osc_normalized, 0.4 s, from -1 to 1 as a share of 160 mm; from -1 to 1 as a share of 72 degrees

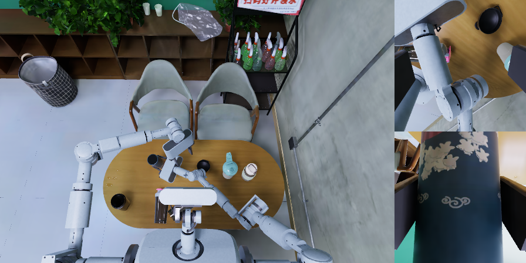R 554 225 163, 45 71 -54, -89 38 -24, 65. L 509 53 367, -12 -12 -99, 65 -76 1, 87. Camera 65 -22 1526, 46 0 -89, 1 -100 0

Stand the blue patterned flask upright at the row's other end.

[-0.061, 0.076, -0.052, 0.096, 0.139, -0.099, 0.46, 0.000, 0.000, 0.000, 0.000, 0.000, 0.000, -0.99]
